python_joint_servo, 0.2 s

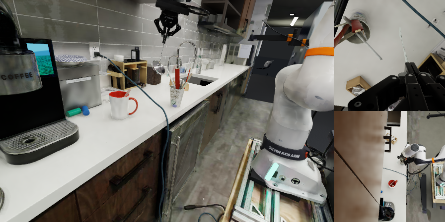R joints 17 -14 -20 -115 -17 121 62, 575 -82 554, 28 -18 -94, 84 53 14, 2. Camera 91 629 554, 47 -78 -40, -83 -55 9
arm.servo_j([0.305, -0.241, -0.346, -2.000, -0.300, 2.105, 1.089])
arm.gripper.move(0.002)

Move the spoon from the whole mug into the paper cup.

arm.servo_j([0.299, -0.233, -0.396, -1.949, -0.258, 2.010, 0.905])
arm.gripper.move(0.000)
